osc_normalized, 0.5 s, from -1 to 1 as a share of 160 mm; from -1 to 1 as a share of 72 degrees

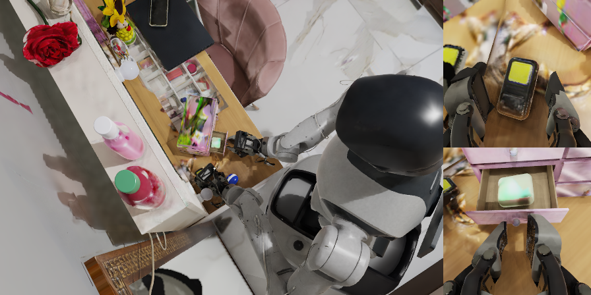R 418 27 48, 86 32 -41, 32 -94 -5, 21. L 447 183 35, 81 -11 -57, -25 -95 -16, 60. Camera 285 322 1508, 10 -18 -98, -88 -48 0

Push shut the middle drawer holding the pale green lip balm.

[0.292, 0.098, 0.001, 0.000, 0.000, 0.000, 0.68, 0.005, 0.002, -0.098, 0.000, 0.000, 0.000, 0.00]
